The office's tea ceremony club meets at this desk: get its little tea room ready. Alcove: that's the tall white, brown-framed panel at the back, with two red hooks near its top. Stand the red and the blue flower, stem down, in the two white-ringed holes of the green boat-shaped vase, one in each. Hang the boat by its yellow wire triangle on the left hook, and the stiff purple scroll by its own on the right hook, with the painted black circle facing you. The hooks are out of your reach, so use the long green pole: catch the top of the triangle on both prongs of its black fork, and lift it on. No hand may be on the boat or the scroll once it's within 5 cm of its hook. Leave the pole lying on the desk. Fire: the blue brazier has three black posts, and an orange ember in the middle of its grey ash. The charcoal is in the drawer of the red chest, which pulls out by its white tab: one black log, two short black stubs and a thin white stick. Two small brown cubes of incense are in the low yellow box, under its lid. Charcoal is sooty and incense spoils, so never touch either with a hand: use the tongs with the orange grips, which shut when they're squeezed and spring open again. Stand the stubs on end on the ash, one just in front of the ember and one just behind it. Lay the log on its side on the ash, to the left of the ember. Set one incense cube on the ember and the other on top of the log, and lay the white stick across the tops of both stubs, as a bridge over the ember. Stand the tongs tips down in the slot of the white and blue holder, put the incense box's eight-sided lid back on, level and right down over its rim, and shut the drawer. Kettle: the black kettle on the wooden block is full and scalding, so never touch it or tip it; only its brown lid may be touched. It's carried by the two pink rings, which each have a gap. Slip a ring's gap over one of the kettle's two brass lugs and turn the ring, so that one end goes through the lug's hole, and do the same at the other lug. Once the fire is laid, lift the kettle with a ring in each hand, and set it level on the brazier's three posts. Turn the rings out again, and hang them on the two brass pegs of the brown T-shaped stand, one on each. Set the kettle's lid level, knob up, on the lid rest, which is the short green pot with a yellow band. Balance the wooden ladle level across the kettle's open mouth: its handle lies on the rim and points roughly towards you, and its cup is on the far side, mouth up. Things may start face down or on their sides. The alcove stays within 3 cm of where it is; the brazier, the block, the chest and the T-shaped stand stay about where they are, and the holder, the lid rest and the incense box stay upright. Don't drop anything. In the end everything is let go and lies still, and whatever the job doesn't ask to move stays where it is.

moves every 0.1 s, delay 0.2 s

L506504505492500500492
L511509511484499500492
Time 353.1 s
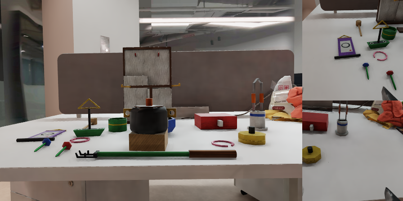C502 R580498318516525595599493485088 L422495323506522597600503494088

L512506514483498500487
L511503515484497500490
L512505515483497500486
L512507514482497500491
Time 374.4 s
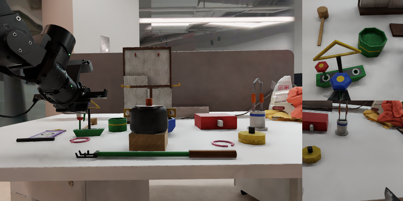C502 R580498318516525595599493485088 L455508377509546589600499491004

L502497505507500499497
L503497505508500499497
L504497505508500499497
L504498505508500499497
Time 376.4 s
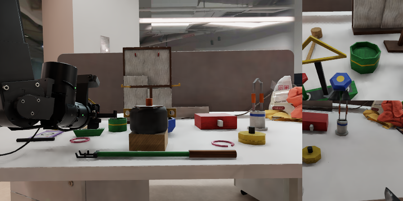C502 R580498318516525595599493485088 L460514383511518598599501489004

hold
hold
hold
L501501506
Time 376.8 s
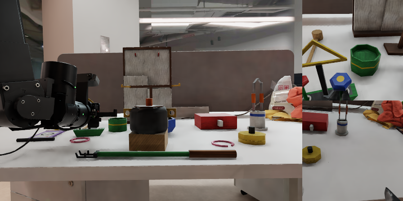C502 R580498318516525595599493485088 L460513383510517598599501490004

L501502512
L501503515
L501504513
L501504509
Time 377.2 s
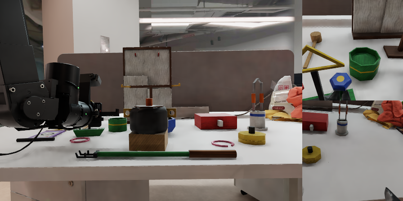C502 R580498318516525595599493485088 L460513385510516598599500490004

L500505505
L500506503
L500507502
L500507501
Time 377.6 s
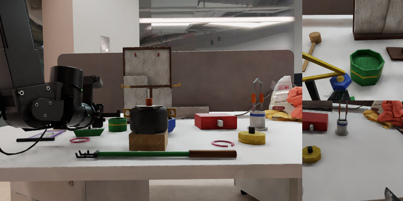C502 R580498318516525595599493485088 L460514389509516598600500490004

L500504501
L500503501
L500505501
L500506501
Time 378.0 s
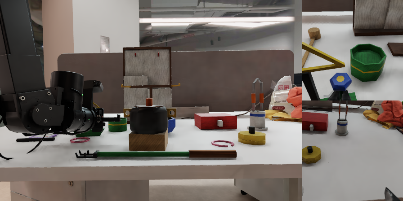C502 R580498318516525595599493485088 L460517389509517598600501490004

L500502501
hold
hold
hold
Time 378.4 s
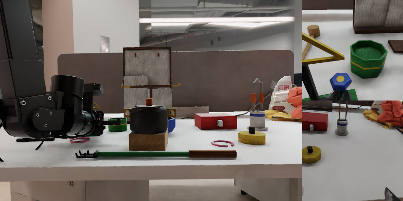C502 R580498318516525595599493485088 L460519389509517598600501490004

hold
L500499501500501500514
L500499500500501500511
L500500500500501500508
hold
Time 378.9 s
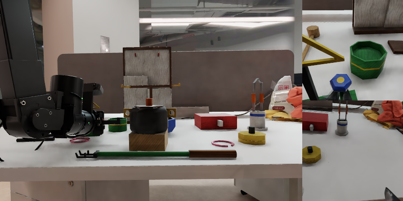C502 R580498318516525595599493485088 L460519389510517598599501490010

hold
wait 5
R494503502496495497495 L499498492
R489506505491489494495 L499497483
R485505507490485492493 L497493475
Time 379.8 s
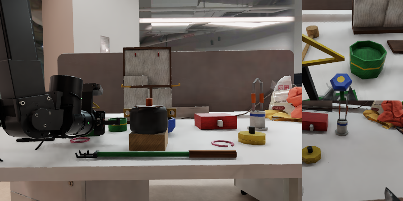C502 R580498318516526595599492485087 L460519388511517598599501489014

R483503507491483491495 L495489470501501500500
R482503507491483491492 L492487479500503500500
R483504507491483492494 L491487490499505500500
R483504507492482493492 L491490495498506501500
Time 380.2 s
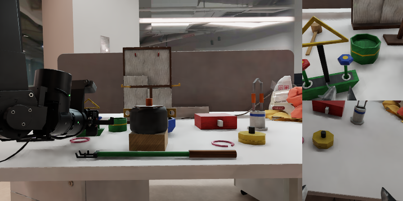C502 R575502320503540592598483504078 L458517379513518598599501487014

R482504507492482493494 L491494495497506502500
R482504507492481494492 L491492494497508502500
R482505507493481495494 L490490492496509502500
R482506505494481496492 L484485490495512502500
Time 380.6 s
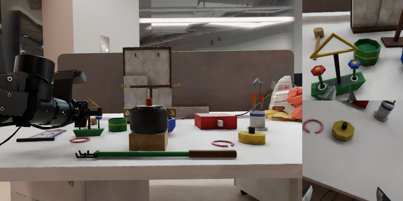C502 R569505322488553584593477527068 L454511376519519596598501480014

R483505505494482496494 L480482487494515503500
R487503504496486498500 L484487489494513502500
R487504503496486499493 L486489487493513503500
R485506503495484499494 L483487485492515503500
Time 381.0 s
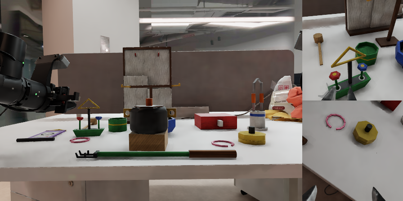C502 R564508325474562574584477549059 L447503374532523592594502467014

R487504502496487499500 L485487488494513502500
R486505502496486500494 L486488487494514502500
R484506502495484501494 L484485485493516502500
R485505501496486501500 L484486487494513502500
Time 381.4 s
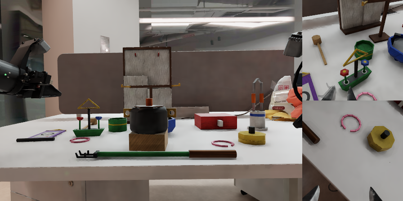C502 R560510326464566565575479563053 L440496370545529584588502452014

R483506501496484502493 L496497491495508501500
R481507503495481503494 L503505494496504500500
R478508503495479505492 L502502498
R477508502496478506494
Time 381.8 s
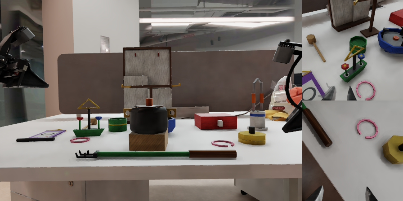C502 R555512328453570554562484576044 L434491366554534577581501442014

R476508502496479508494
R476507502496479509500 L502500500
R475507501497480511500
R475507501498480512500
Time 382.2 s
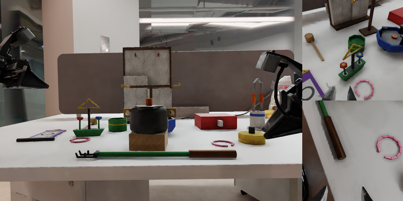C502 R548516331437569536542492590036 L435492366555534576581501441014

R476506501498482513500
R479504500499485513500
R482503498499489512500
R488499497499493508500
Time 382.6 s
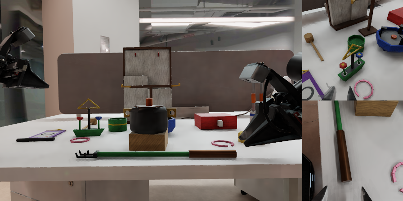C502 R540520334423561518521498598035 L435492366555534576581500441014

R490498498499495507500
R490499498499495507500
R490500497498495508500
R490499498498495508500
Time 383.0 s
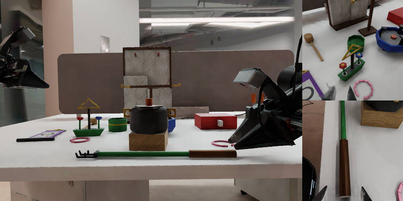C502 R536522335417554512513499599035 L435492366555534576581500441014

R490499498498495508500
R490499497499495507500
R492498497499496506500
R495497496498497505500
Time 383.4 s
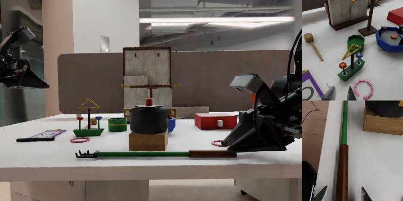C502 R533523336413549507508500600035 L435492366555534576581500441014

R497496496498498504500
R497496495498499503500
R497496495498500503500
R498496496498500503500
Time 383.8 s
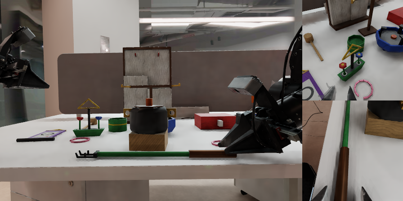C502 R532524336412547505505499600035 L435492366555534576581500441014

R498496497
R499497498
R499498499
hold
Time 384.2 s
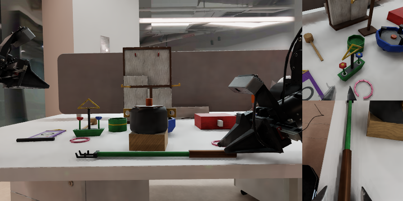C502 R532523336411545504505501600035 L435492366555535576581500441014

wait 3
R493503500
R487506501
R485506502
R489506503
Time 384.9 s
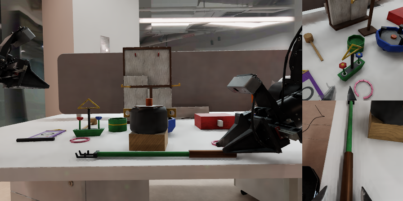C502 R530523335411545504505502600035 L435492366555535576581500441014

R492507503
R495506503500500499500
R495506502
R495506502
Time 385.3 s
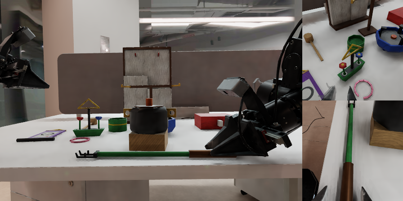C502 R526524335410544503504501600035 L435492366555535576581500441014

R494507503
R494508503
R497507502
R500505502
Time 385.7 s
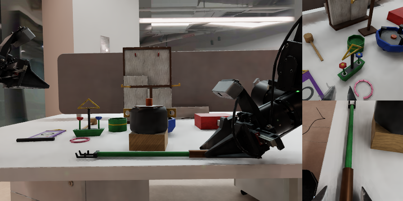C502 R523525335410543503504502600035 L435492366555535576581500441014

R502504502
R502504502
R502504502
R501504502
R501503502
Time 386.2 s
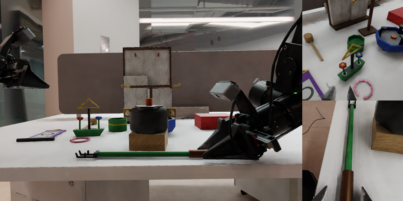C502 R522526335410543503504502600035 L435492366555535576581500441014

R501502501
hold
hold
hold
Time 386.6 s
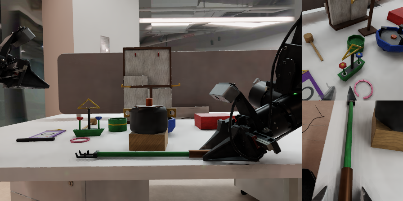C502 R522527336411545503504501600035 L435492366555535576581500441014

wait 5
R500500500501500500465
R500500500500500500465
R500499501500500500480
R500499500500500500487
R500499500500500501487
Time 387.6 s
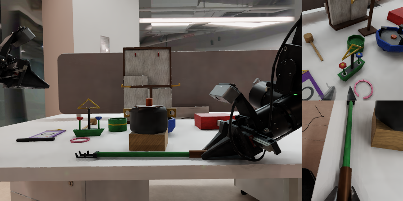C502 R523527336411545503504501600014 L435492366555535576581500441014

R500500500500500501487
hold
hold
hold
hold
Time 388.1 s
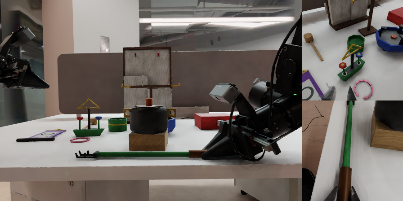C502 R523527336411545504504501600014 L435492366555535576581500441014

R498486499500501500490
R496472499500502500490
R489473498500507500490
R483484496499512500490
R479492497499515500490
R479491502501516500490
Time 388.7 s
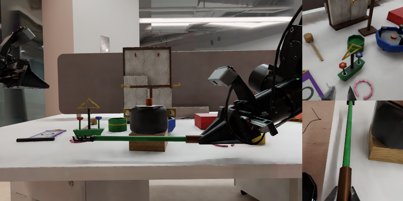C502 R520520334411544508509501600014 L435492366555535576581500441014

R478490503501517500490
R477490503501518500490
R479489503502518501490
R482489504502517501490
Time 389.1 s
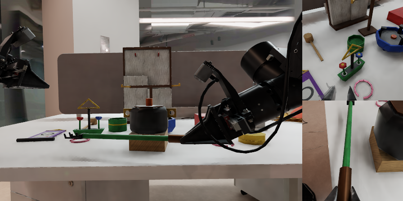C502 R512518331414546523527502596014 L435492366555535576581500441014

R484490505502515501490
R485490504502514501490
R486490503502514502490
R486490503502514502490
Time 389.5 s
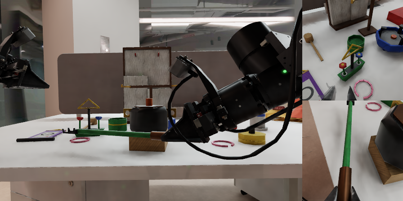C502 R504517330420547537543502590014 L435492366555535576581500441014

R486489504503514502490
R486489503503514501490
R486489503502514502490
R485488503502514502490
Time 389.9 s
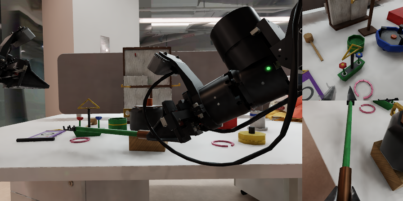C502 R499516328426547548555502583014 L435492366555535576581500441014

R485488504502515502490
R486489503502515502490
R487491502502515501490
R486491502501515501490
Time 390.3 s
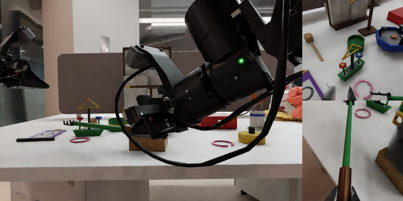C502 R492514327433546558566501575014 L435492366555535576581500441014

R485491502501516502490
R485491501501516502490
R481490499502520501490
R477488498502523501490
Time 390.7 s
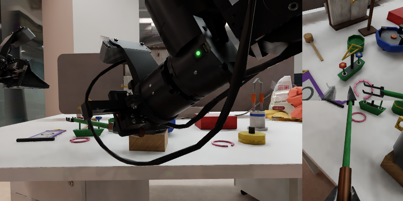C502 R486512325443546568577501564014 L435492366555535576581500441014

R476488496501525502490
R478489497501526501490
R490492500501519501490
R493492500502517501490
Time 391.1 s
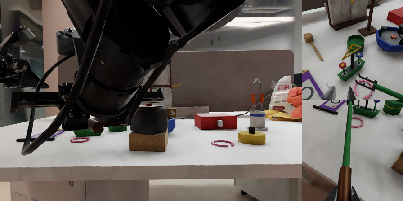C502 R474509323460546579589501545014 L435492366555535576581500441014

R491491500502517501490
R488489497503516501490
R494491499503513500490
R499493506503510500490
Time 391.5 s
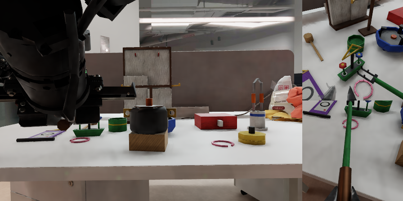C502 R468508321475547585596501528014 L435492366555535576581500441014

R501492510503507501490
R500491512503506501490
R499491512504506501490
R500491511504506501490
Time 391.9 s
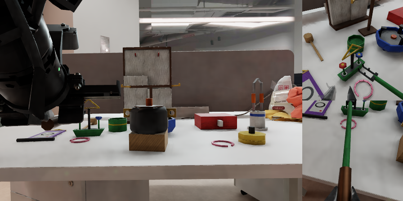C502 R465508322482547586598500521014 L435492366555535576581500441014

R500491510504505501490
R500491510504505501490
R501491507504505501490
R503491505504504500490
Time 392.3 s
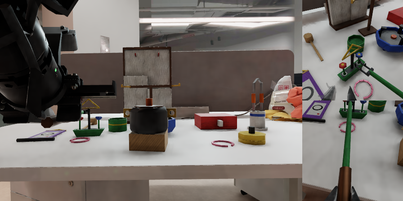C502 R464508325484547587598501518014 L435492366555535576581500441014

R503491504504503500490
R503491504504503501490
R503491504503503501490
R503491504503503501490
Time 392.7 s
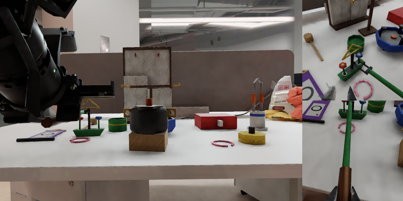C502 R464508325485547587598500517014 L435492366555535576581500441014

R502492503503503501490
R501494502
R500496500
R500498499
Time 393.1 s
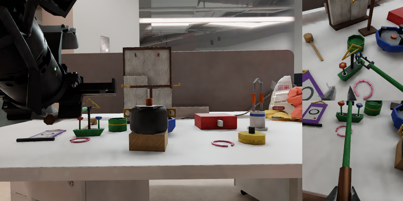C502 R465507326487545588599500515014 L435492366555535576581500441014

hold
hold
hold
hold
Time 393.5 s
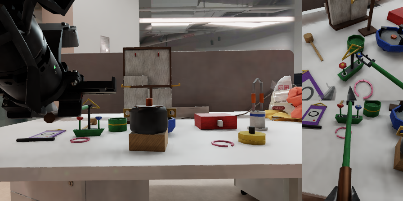C502 R465506326487544589599500514014 L435492366555535576581500441014

hold
R499500501
R498500502
R498500502
R498502502
R499503503
R499503503500500500490
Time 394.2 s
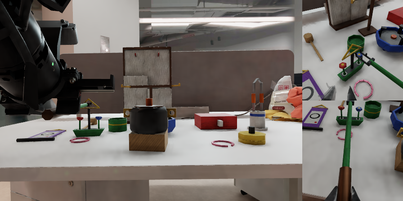C502 R464505326486544589599502514014 L435492366555535576581500441014

R499504505
R498504507
R498505508
R497505508
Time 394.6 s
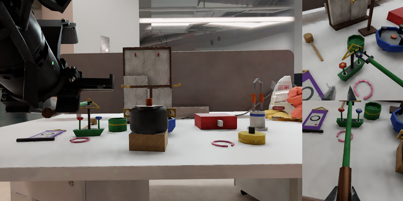C502 R464505328487543589599502514014 L435492366555535576581500441014

R496505507
R496504507
R496504508
R496505508
